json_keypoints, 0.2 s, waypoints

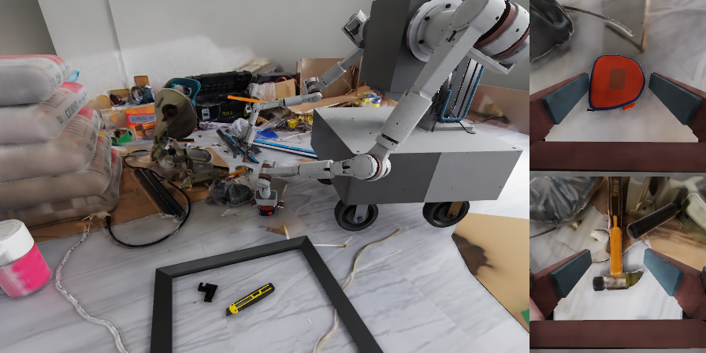R 609 -358 90, 35 34 -87, 69 -72 0, 71. L 469 23 23, -11 -61 -78, -98 18 0, 78. Camera 551 992 733, -6 -87 -49, -100 6 0
{"right": {"points": [566.3, -398.8, 194.4, 577.5, -325.2, 90.0, 640.1, -390.9, 89.8]}, "left": {"points": [482.5, 96.4, 116.9, 421.1, 31.7, 22.9, 517.3, 14.3, 22.9]}}

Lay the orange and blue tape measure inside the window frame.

{"right": {"points": [567.6, -401.4, 194.6, 579.3, -327.0, 90.9, 641.9, -391.8, 90.6]}, "left": {"points": [482.4, 97.4, 110.2, 422.7, 32.6, 16.1, 515.4, 15.8, 16.0]}}
